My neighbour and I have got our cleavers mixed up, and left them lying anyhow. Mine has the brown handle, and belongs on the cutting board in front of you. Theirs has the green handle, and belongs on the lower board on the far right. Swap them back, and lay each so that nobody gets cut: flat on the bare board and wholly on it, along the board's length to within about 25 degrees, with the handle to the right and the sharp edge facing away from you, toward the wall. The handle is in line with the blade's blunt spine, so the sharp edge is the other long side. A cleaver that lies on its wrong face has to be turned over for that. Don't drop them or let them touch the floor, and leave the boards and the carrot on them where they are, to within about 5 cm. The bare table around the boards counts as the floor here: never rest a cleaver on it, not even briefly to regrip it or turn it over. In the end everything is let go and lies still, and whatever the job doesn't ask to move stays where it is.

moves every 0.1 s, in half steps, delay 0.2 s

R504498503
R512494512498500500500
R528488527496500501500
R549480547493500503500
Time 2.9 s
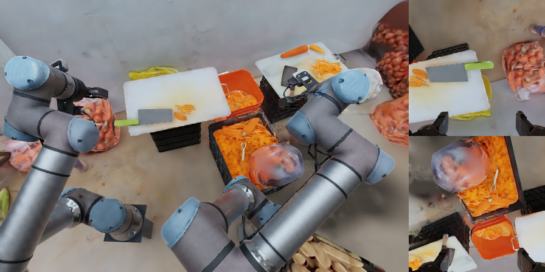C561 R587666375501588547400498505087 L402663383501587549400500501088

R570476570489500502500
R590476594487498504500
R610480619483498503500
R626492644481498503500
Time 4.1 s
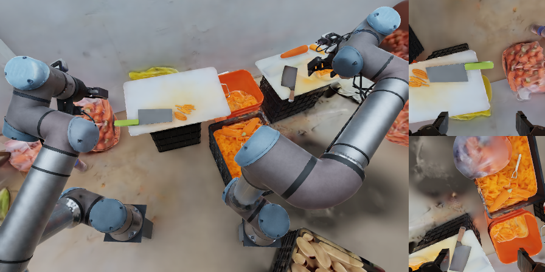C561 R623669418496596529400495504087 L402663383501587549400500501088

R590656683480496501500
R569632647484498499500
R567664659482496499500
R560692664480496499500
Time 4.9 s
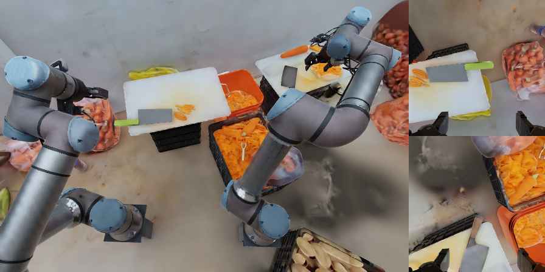C561 R642704457496599514400495502087 L402663383501587549400500501088

R516682602486496498500
R509682593486496498500
R503674580488498498500
R501668571488498498500
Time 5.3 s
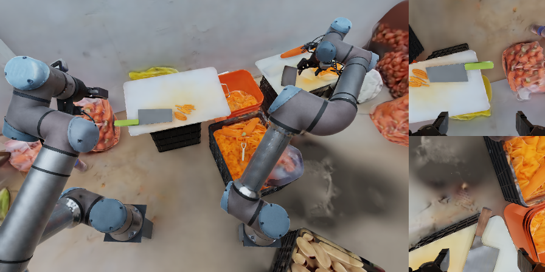C561 R645730473497600507400497501087 L402663383501587549400500501088

R496650560490498498500
R497618544492498499500
R495578528
R497546516
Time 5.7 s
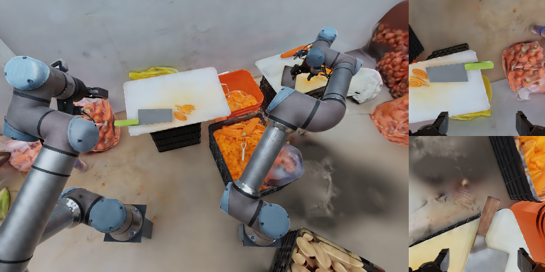C561 R645749481497600502400497500087 L402663383501587549400500501088

R499524508
R499512506
R499506504
R500504502
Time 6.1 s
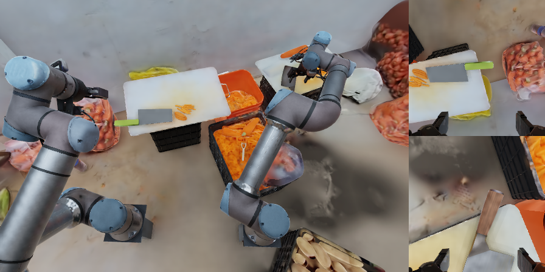C561 R645754483497600501400497500087 L402663383501587549400500501088

hold
hold
hold
hold
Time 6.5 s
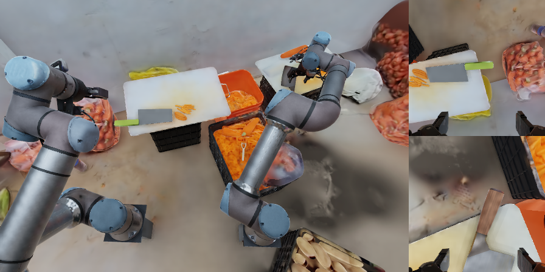C561 R645755483498600501400498500087 L402663383501587549400500501088

hold
R500512500500500500478
R500524500500500500478
R500536500500500500478
R500544500
R500538500500500500492
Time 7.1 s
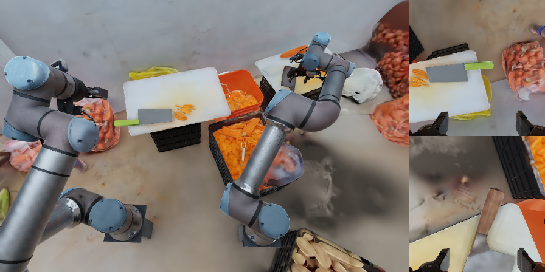C561 R645756484498600501400498500080 L402663383501587549400500501088

R500540498
R500542498
R502544498
R502548498
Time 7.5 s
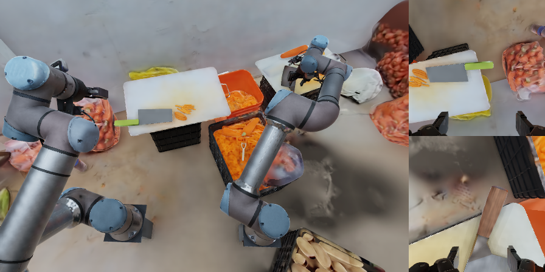C561 R645761484498600501400498500065 L402663383501587549400500501088

R502540500
R502536498
R500534498
R500530498
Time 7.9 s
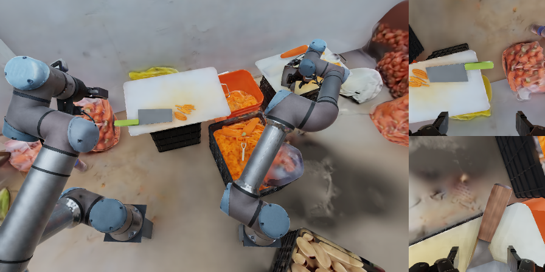C561 R645766484498600501400498500065 L402663383501587549400500501088

R500526498
R500520498
R500514498
R500508498
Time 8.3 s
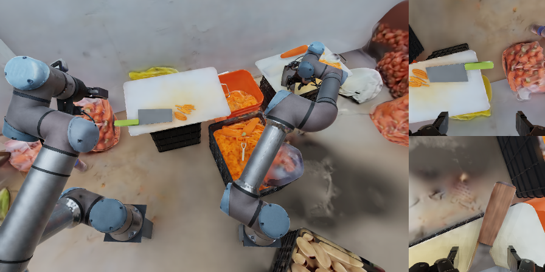C561 R645769484498600501400498500065 L402663383501587549400500501088

R500506498
R500504498498500500460
R500502500498500500460
R500502500500500500460
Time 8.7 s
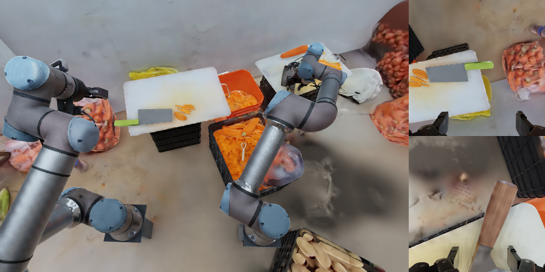C561 R645770484498600501400498500065 L402663383501587549400500501088

hold
R500498502500500500460
R500498502500500500463
R500498500500500500466
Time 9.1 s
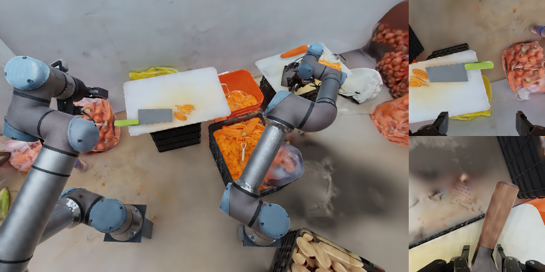C561 R645771483498600500400498500033 L402663383501587549400500501088

R500498500500500500466
R500498500500500500466
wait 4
R500496500
R500492500
R500484500
R498474500
R492458501
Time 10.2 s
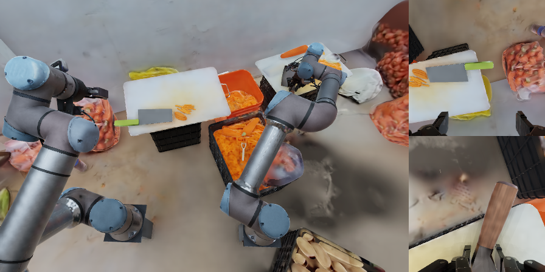C561 R645771483498600500400498500033 L402663383501587549400500501088

R488444500
R470412497
R457384493
R443358491
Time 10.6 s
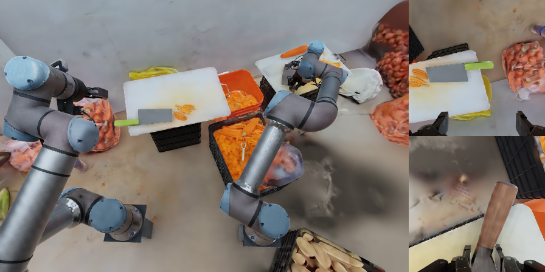C561 R644766483498600500400498500033 L402663383501587549400500501088

R433346487
R425340486
R423336485
R439374488
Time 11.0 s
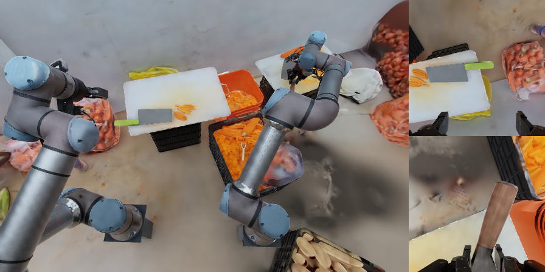C561 R638751482498600500400498500033 L402663383501587549400500501088

R459410493
R476448496
R488472498
R496486499
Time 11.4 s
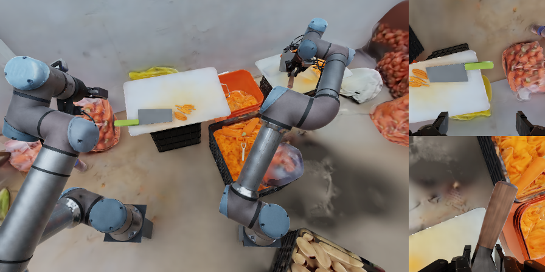C561 R630735481498600500400498500033 L402663383501587549400500501088

R498492500
R500494500
hold
hold
